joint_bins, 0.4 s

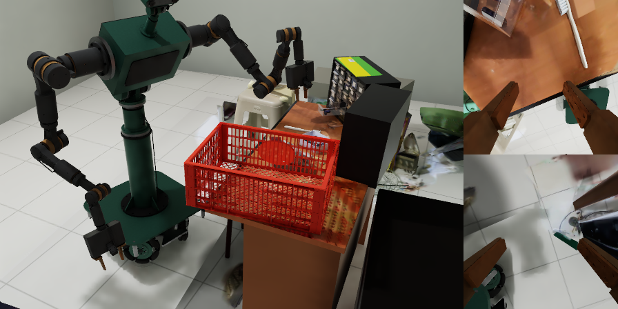R joints 116 -88 73 77 -9 -51 -158, 405 -423 -371, 32 -1 -95, 0 -100 1, 72. L joints -161 -73 103 -117 -31 137 -23, 597 495 115, 18 0 -98, -9 -100 -2, 44. Base. Camera 1610 -981 826, -61 62 -50, 71 70 0

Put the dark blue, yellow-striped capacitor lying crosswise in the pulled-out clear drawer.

128 128 128 128 128 128 128 255 128 128 128 128 128 128 128 156 142 121 124
